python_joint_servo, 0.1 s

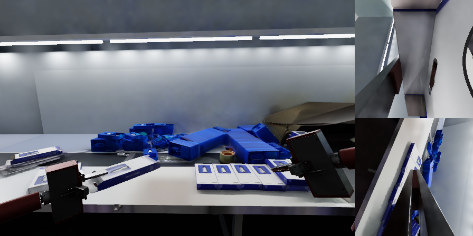R joints 165 -77 -73 -105 46 130 -100, 558 -315 176, 71 50 -50, 41 29 87, 0. L joints -120 -45 132 -131 -25 25 60, 597 249 135, 66 -75 0, 0 0 -100, 28. Torso joints 234. Base. Camera 70 0 432, 98 -1 -18, -1 -100 -1
right.servo_j([2.884, -1.348, -1.274, -1.839, 0.798, 2.274, -1.752])
right.gripper.move(0.000)
left.servo_j([-2.087, -0.789, 2.308, -2.278, -0.439, 0.438, 1.053])
left.gripper.move(0.028)
torso.move(0.234)
base.move(0.000, 0.000, 0.000)

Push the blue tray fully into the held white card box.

left.servo_j([-2.251, -0.646, 2.521, -2.170, -0.689, 0.166, 1.185])
left.gripper.move(0.024)
